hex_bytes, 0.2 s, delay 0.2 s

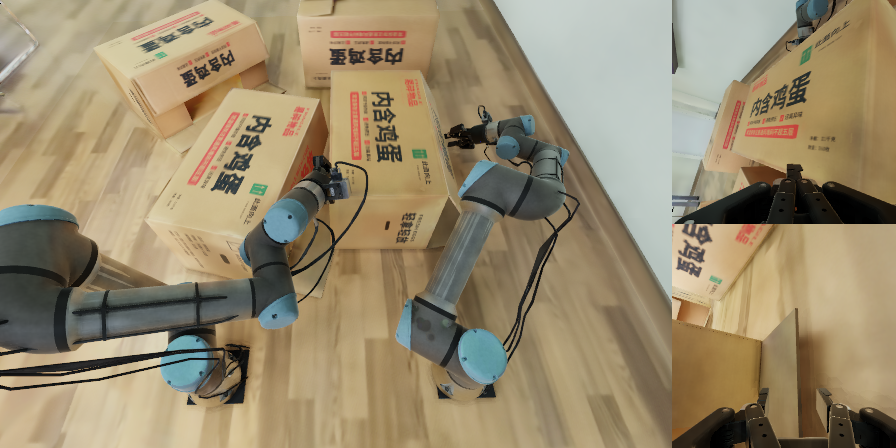R 449 1004 1090, -72 57 38, 62 79 0, 51. L -24 667 615, 28 46 84, 19 83 -52, 0. Camera 1060, -2 83 56, 100 2 0

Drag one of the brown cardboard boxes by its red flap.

80D7687E68007FC809E24800800800800800800FFC
